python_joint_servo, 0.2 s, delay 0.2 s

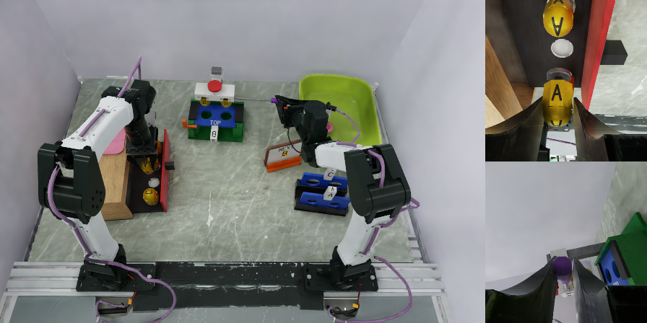R joints 15 105 52 40 2 93, 500 -149 180, 96 20 -21, -22 1 -98, 16. L joints -11 102 84 -71 -1 -15, 291 244 123, 2 1 -100, 8 -100 -1, 30. Camera -178 0 946, 51 -3 -86, -1 -100 4
right.servo_j([0.256, 1.834, 0.913, 0.695, 0.043, 1.632])
right.gripper.move(0.016)
left.servo_j([-0.187, 1.785, 1.469, -1.239, -0.011, -0.254])
left.gripper.move(0.030)

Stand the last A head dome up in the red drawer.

right.gripper.move(0.009)
left.servo_j([-0.189, 1.804, 1.409, -1.191, -0.002, -0.254])
left.gripper.move(0.000)
